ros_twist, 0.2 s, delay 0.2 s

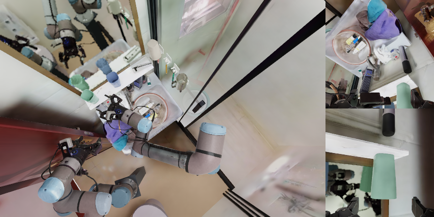R 560 214 554, 71 69 -15, -70 72 -1, 87. L 372 288 612, 59 -27 -76, 42 91 0, 87. Camera 228 -50 1459, 20 -7 -98, -31 -95 0

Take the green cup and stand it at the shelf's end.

right_twist: {linear: {x: 0.000, y: 0.000, z: 0.000}, angular: {x: 0.00, y: 0.00, z: 0.00}}
right_gripper: {position: 0.087}
left_twist: {linear: {x: 0.000, y: 0.000, z: 0.000}, angular: {x: 0.00, y: 0.00, z: 0.00}}
left_gripper: {position: 0.088}
